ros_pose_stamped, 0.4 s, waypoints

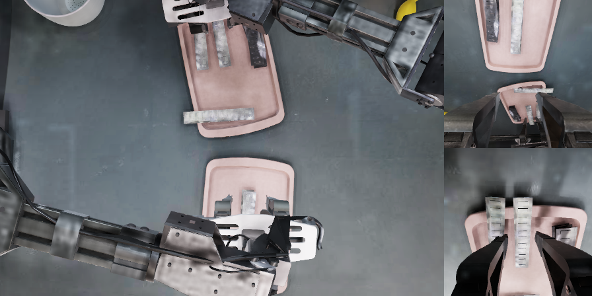R 239 28 24, 0 0 -100, 20 -98 0, 31. L -51 -26 153, 29 2 -96, 0 100 2, 46. Camera -8 -11 854, 5 3 -100, 2 -100 -3
right_pose: {position: {x: 0.2386, y: 0.0277, z: 0.0236}, orientation: {x: 0.995, y: 0.103, z: 0.002, w: 0.000}}
right_gripper: {position: 0.0308}
left_pose: {position: {x: -0.0510, y: -0.0263, z: 0.1533}, orientation: {x: 0.001, y: 0.989, z: 0.012, w: 0.147}}
left_gripper: {position: 0.0457}

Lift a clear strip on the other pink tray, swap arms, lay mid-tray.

right_pose: {position: {x: 0.2374, y: 0.0254, z: 0.0210}, orientation: {x: 0.995, y: 0.102, z: -0.001, w: 0.004}}
right_gripper: {position: 0.0304}
left_pose: {position: {x: -0.0375, y: -0.0298, z: 0.1763}, orientation: {x: -0.005, y: 0.991, z: 0.004, w: 0.135}}
